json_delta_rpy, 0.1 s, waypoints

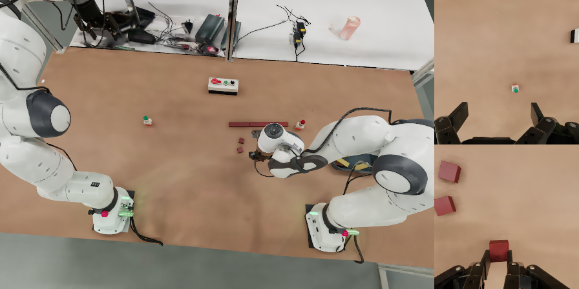R 265 -198 59, 2 -5 -100, 11 -99 5, 27. L 584 515 483, 0 -8 -100, -3 -100 8, 88. Camera -141 14 1178, 39 1 -92, 8 -100 2

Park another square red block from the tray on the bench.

{"right": {"position": {"x": 2.9, "y": 40.3, "z": -34.0}, "rotation": {"roll": 2.7, "pitch": 1.7, "yaw": -1.3}, "grip": 0.01}}
